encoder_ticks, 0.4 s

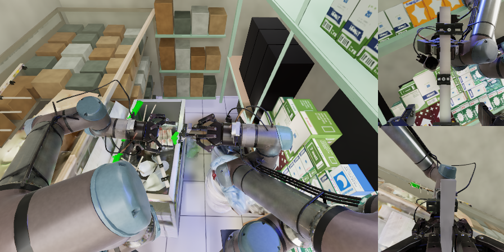R joints -68 -76 -144 28 146 144, 300 -44 397, 19 97 -12, 88 -11 45, 19. L joints -66 -80 -119 -143 28 11, 341 11 328, -4 -99 -15, -89 11 -44, 88. Camera -110 -31 894, 66 -2 -75, -2 -100 1
1278,1186,404,2369,3714,3681,19,1298,1139,692,423,2370,2176,88

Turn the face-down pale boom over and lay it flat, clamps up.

1278,1186,404,2369,3714,3681,0,1276,1147,681,442,2345,2157,47
